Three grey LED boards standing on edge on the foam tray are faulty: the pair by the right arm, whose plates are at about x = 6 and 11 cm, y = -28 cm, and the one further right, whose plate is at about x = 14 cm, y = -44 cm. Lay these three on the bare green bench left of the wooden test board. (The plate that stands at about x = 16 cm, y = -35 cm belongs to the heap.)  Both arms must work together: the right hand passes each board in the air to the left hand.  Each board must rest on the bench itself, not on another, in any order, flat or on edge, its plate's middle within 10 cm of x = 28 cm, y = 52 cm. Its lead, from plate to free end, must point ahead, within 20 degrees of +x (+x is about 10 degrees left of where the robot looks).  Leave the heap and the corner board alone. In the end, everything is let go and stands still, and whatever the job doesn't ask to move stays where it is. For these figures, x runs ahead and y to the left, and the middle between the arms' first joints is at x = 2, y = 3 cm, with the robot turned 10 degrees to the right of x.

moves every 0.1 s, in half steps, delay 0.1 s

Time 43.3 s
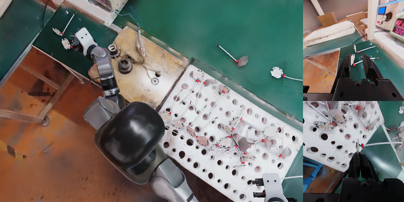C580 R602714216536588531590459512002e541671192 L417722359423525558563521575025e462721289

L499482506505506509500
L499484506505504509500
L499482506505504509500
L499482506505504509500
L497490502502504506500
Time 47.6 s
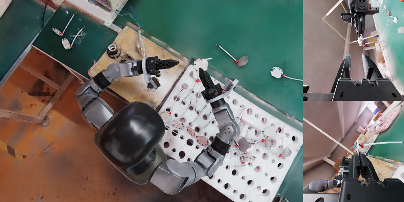C580 R539691314455485588546581537002e545707235 L522690318595469500528587541025e438713297

R487490503502494496499 L498490507
R484488502503494495499 L496488508498498494500
R486490501503496498499 L496486508498498494500
R490496500 L496486511498498494500
R496498501 L496488508498498494500
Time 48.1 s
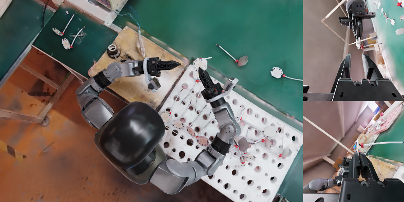C580 R538690315454485587547580539002e545706236 L522691317596471499527587541025e439713298

L496492508
L498494504
L500496503
L498498501
hold
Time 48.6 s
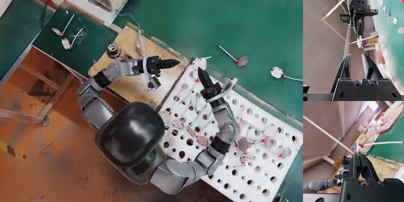C580 R537689315454485587547579539002e545706236 L522689318595469500529587540025e439713298

hold
hold
hold
L514504502499504493500
L530508502500506484500
L545514503501510482500
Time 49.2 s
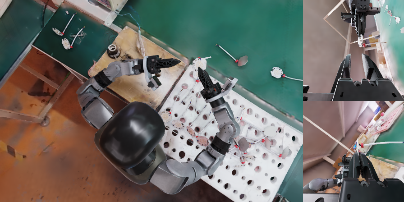C580 R537689315454485587547579539002e545706236 L523689319594465499533586540025e441713298

L546516500502510483500
L543516499502508486500
L536514497503506490500
L529508495
L523500494
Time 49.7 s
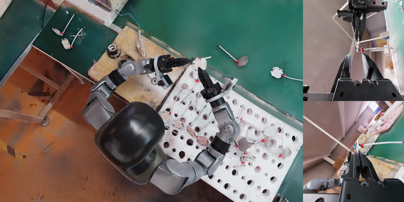C580 R537689315454485587547579539002e545706236 L531690320588453495545581537025e451715300

L519496492
L518494494
L518496494
L518496494
L518496494
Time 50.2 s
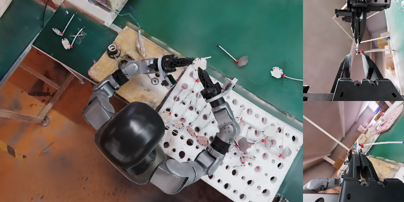C580 R537689315454485587547579539002e545706236 L534689319588452494546580537025e454715301

L513498494
L511500494
L506500495501502502475
L506500495501502502475
L506500495501502502488
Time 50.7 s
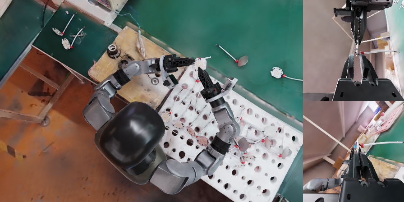C580 R537690315454485587547579539002e545706236 L535689320588452494546580537007e455715301

L506500495
L505500493
L503500495
L503500495
L503500495
L503502495
L502500496
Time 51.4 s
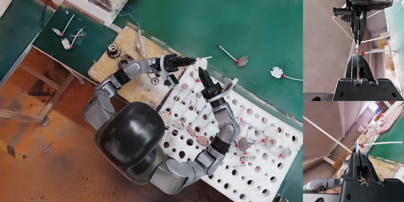C580 R538689315454484588547579539002e545707236 L536688320588452494546580537001e455715301

hold
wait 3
R497500500499498498530
R497500500499498498530
R500498500502500499520 L497498502
R504494502 L496496508
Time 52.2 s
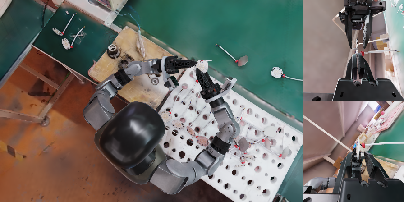C580 R537690315453485587546580539029e545706236 L537689318588454492546581536001e455715301

R504496502 L496498508
L495498507
L497500505
R512502486 L476500514494492492499
R523504471 L457500523487486487499
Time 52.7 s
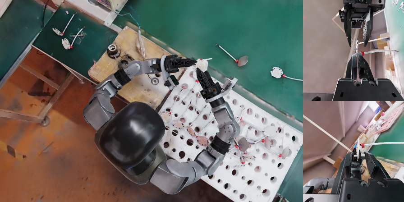C580 R537689315453484587547579539030e545706235 L536689319588453494546581537002e454715301

R537508450 L421496542477476475499
R543510438 L397488553473472465499
R550510430 L380488561469466461499
R551510432 L377484564468464459499
R535508454 L376486562467464458499
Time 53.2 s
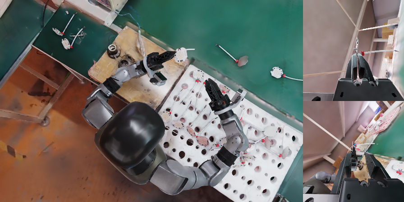C580 R545691303453484587547579540030e548704227 L517690329576439521553578533002e446718291

R518504478 L374490563467464458499
R505502493 L375496561467464458499
R508504497 L375500561467464458499
R506504498 L372506560467462458499
R506504498 L372510560464462457499
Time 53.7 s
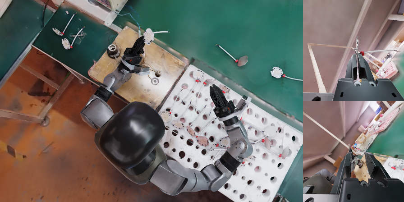C580 R548691299453484587547579540030e548703224 L490689343544430556567567532002e441720281

R503502498 L372518557463462456499
L374522556461462454499
L378532552461462454499
L382536550461460454499
L390544541463462453499
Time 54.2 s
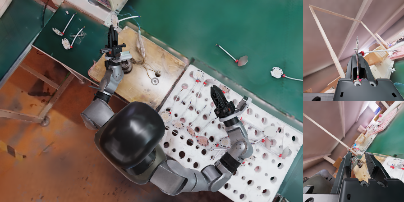C580 R549692299453484587547579539030e548703224 L462693356499441581577551539002e444721276

L394548537463464450499
L403558528463466450499
L409562523465468449499
L417570517466470448499
L423572512467470445499
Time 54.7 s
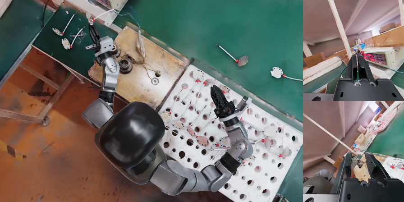C580 R549692299453484587547579539030e548703224 L439704363456473585580530551002e452723277

L430576504467472445499
L436578500468472444499
L447578494469472445499
L456578489469472445499
L467574478469470445499
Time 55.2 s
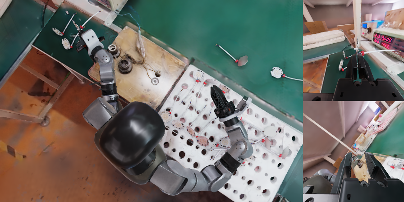C580 R549692299453484587547579539030e548703224 L424720363434517573575508566002e460722285

L476570470469470445499
L493562465470474449499
L500552464474478457499
L503540472480484468499
L504526482486488476499
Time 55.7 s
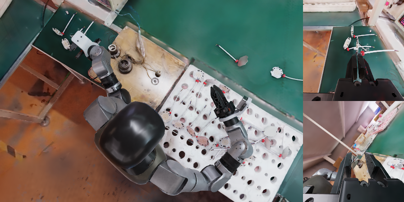C580 R549692299453484587547579539030e548703224 L421734356435557550559496581002e467719294

L502510493494496489499
L506502501
L506494508
L507492509
L507490509
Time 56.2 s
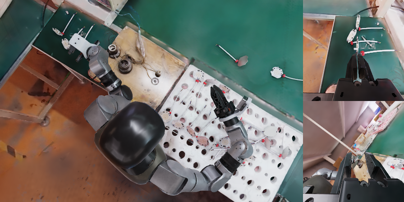C580 R549692299453484587547579539030e548703224 L421738353438565544554495584002e469717296

L506490511
L505492509
L502494506
L501496504
hold
hold
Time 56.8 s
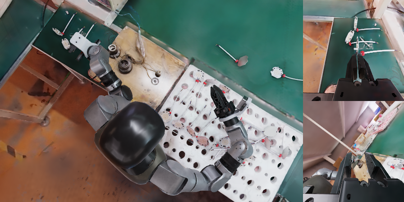C580 R549692299453484587547579539030e548703224 L421736355438564545555495583002e468717296

L500506500
L499510498
L500512500
L502516499
L503516500
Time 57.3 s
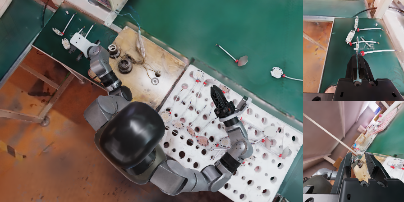C580 R549692299453484587547579539030e548703224 L421738354437563545555496583002e468718296

L503516500
L503516500
L502516499
L502516499
L502516499
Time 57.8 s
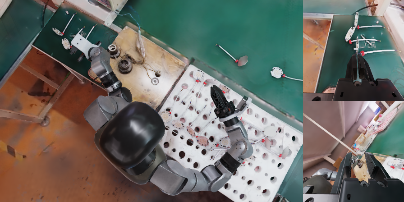C580 R549692299453484587547579539030e548703224 L421740355437563545555496583002e468718294

L502516499
L499514498
L500518497
L502522496
L500500500500500500499
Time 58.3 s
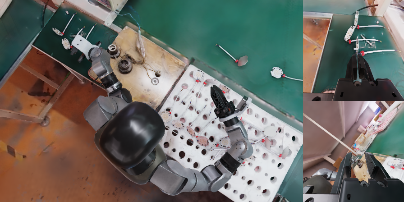C580 R549692299453484587547579539030e548703224 L421742355436562546555494584002e468719294

L500500500500500500499
hold
hold
hold
L502502499500500500525
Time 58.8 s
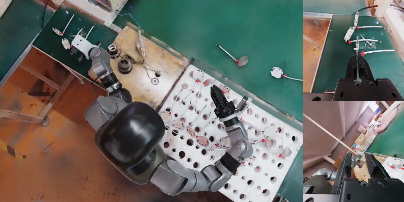C580 R549692299453484587547579539030e548703224 L421742355436562546555494583002e468719294

L502502499500500500525
L499502498500500500517
hold
hold
hold
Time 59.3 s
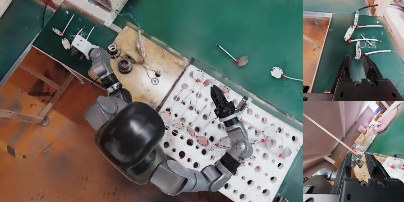C580 R549692299453484587547579539030e548703224 L421742355437562546555494583025e468719293

hold
L508488494
L516478488
L524454486
L529436485501500504500
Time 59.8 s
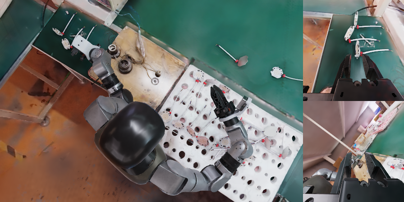C580 R549692299453484587547579539030e548703224 L422740354437562547555493583025e469718293

L526412495505500509500
L522402503506500513500
L512430506504500512500
L506468501501500507500
L503496498
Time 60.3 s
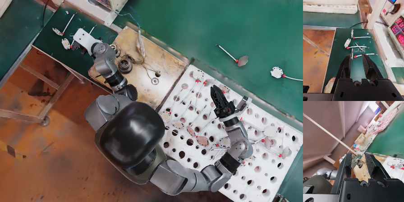C580 R549692299453484587547579539030e548703224 L427723354433556549555493583025e473715297

hold
hold
hold
hold
hold
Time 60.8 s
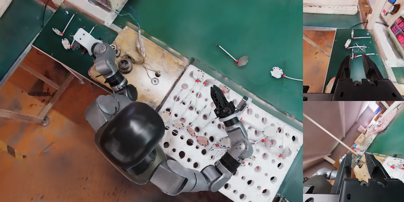C580 R549692299453484587547579539030e548703224 L427723354433556549555494583025e473715297

hold
hold
hold
hold
hold
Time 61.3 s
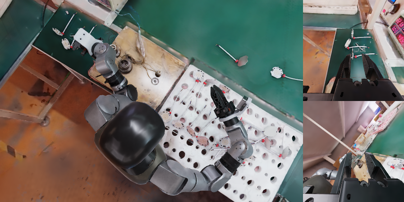C580 R549692299453484587547579539030e548703224 L427723354433556549555494583025e474715297

hold
hold
hold
hold
hold
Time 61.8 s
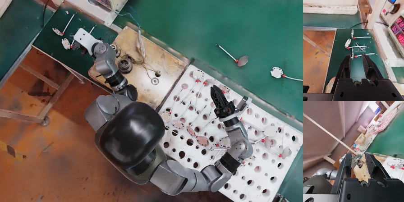C580 R549692299453484587547579539030e548703224 L427723354433556549555494583025e474715297

hold
hold
